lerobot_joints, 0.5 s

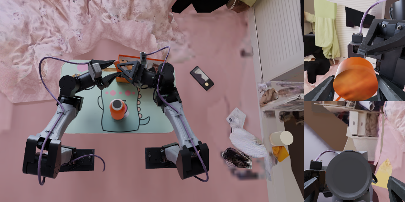R joints 14 77 53 13 -56 76, 332 -4 326, 34 94 -11, 4 -13 -99, 76. L joints -12 82 40 55 54 -11, 338 21 328, 40 -91 14, -92 -40 1, 47. Camera 8 -3 1164, 23 -13 -96, -3 -99 13
{"right_j1.pos": 13.8, "right_j2.pos": 77.5, "right_j3.pos": 53.4, "right_j4.pos": 12.9, "right_j5.pos": -55.7, "right_j6.pos": 76.1, "right_grip.pos": 85, "left_j1.pos": -11.9, "left_j2.pos": 81.7, "left_j3.pos": 39.9, "left_j4.pos": 55.0, "left_j5.pos": 53.5, "left_j6.pos": -11.3, "left_grip.pos": 52}

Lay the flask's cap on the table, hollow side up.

{"right_j1.pos": 14.5, "right_j2.pos": 79.0, "right_j3.pos": 54.9, "right_j4.pos": 14.4, "right_j5.pos": -53.3, "right_j6.pos": 76.6, "right_grip.pos": 84, "left_j1.pos": -11.9, "left_j2.pos": 81.7, "left_j3.pos": 39.9, "left_j4.pos": 55.0, "left_j5.pos": 53.5, "left_j6.pos": -11.3, "left_grip.pos": 3}
